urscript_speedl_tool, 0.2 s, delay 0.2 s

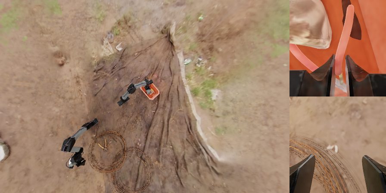R -891 1337 -707, -5 29 -96, -94 32 14, 64. L 43 1345 389, 15 90 -42, -93 -1 -36, 12. Camera 1497, 0 98 20, 100 0 0

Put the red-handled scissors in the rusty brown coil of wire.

speedl(in_tool([-0.047, -0.276, -0.055, 0.54, -0.25, -0.20]), a=5) # right
rq_move(64) # right
speedl(in_tool([0.233, 0.040, 0.021, -0.15, -0.07, 0.54]), a=5) # left
rq_move(255) # left
